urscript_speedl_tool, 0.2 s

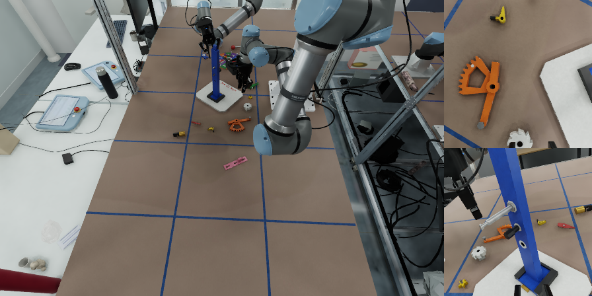R -59 804 1235, 17 52 -84, -97 22 -7, 26. L 109 830 970, -7 100 -2, -47 -1 88, 36. Camera 1006, 0 82 57, 100 0 0

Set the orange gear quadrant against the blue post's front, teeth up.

speedl(in_tool([0.000, 0.000, 0.000, 0.00, 0.00, 0.00]), a=5) # right
rq_move(178) # right
speedl(in_tool([-0.004, -0.129, 0.169, -0.05, -0.08, 0.41]), a=5) # left
rq_move(150) # left
